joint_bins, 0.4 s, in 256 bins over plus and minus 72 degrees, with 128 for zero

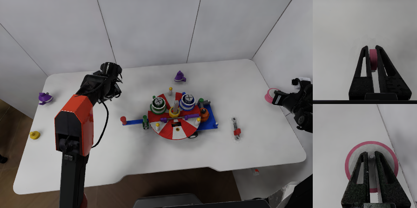R joints -29 111 -47 -34 16 -5, 428 -511 105, 85 -19 -50, -22 -98 0, 7. L joints -14 141 -126 51 19 -40, 507 247 58, 43 23 -88, 47 -88 0, 8. Camera 73 61 688, 51 -5 -86, -9 -100 0

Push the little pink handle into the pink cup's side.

133 122 124 142 124 137 0 126 124 133 123 123 137 0
